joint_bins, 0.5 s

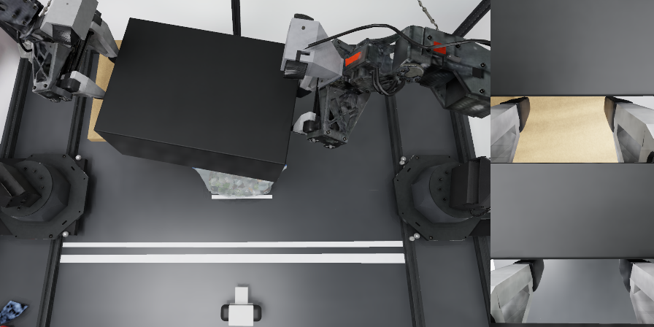R joints -15 -12 7 1 69 -4, 87 -98 315, 10 47 -88, 98 -18 2, 57. L joints 47 -26 17 -24 81 57, 144 212 320, -6 -49 -87, -98 18 -3, 57. Camera -157 -16 825, 29 1 -96, 0 -100 -1

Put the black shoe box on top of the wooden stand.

108 171 82 142 131 100 255 187 138 124 116 153 182 255
